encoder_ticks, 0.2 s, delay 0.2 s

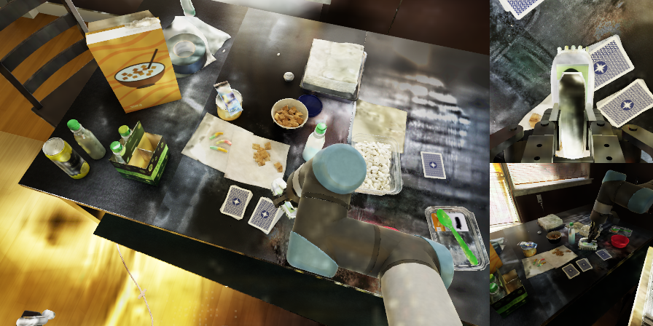R joints -197 -102 139 -138 -79 136, 404 68 159, 22 13 -97, -48 88 0, 17. Camera 134 173 855, 45 0 -89, 0 -100 0
-188,893,3631,476,1146,3591,17

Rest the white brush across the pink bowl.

-481,781,3682,600,1186,3295,0
